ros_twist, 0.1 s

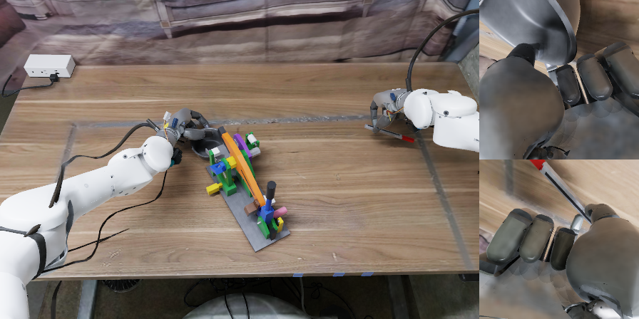R 692 -361 72, -5 -2 -100, -95 30 5, 7, tips -36 -153 231, -37 -171 232, -14 -141 137, 7 -140 130, 21 -146 122. L 723 93 34, 13 -66 -74, 87 43 -23, 1, tips -51 165 213, -54 174 214, -25 149 131, -6 151 126, 10 156 118. Camera 37 28 877, 57 -1 -82, -3 -100 0

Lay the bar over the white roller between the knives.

right_twist: {linear: {x: -0.032, y: 0.088, z: 0.099}, angular: {x: 0.38, y: 0.00, z: -0.20}}
right_gripper: {position: 0.000}
right_thumb: {thumb_x: 0.000, thumb_y: 0.000, thumb_z: 0.000}
right_index: {index_x: 0.000, index_y: 0.000, index_z: 0.000}
right_middle: {middle_x: 0.000, middle_y: 0.000, middle_z: 0.000}
right_ring: {ring_x: 0.000, ring_y: 0.000, ring_z: 0.000}
right_little: {little_x: 0.000, little_y: 0.000, little_z: 0.000}
left_twist: {linear: {x: 0.000, y: -0.011, z: 0.001}, angular: {x: 0.00, y: 0.00, z: 0.00}}
left_gripper: {position: 0.000}
left_thumb: {thumb_x: 0.000, thumb_y: 0.000, thumb_z: 0.000}
left_index: {index_x: 0.000, index_y: 0.000, index_z: 0.000}
left_middle: {middle_x: 0.000, middle_y: 0.000, middle_z: 0.000}
left_ring: {ring_x: 0.000, ring_y: 0.000, ring_z: 0.000}
left_little: {little_x: 0.000, little_y: 0.000, little_z: 0.000}
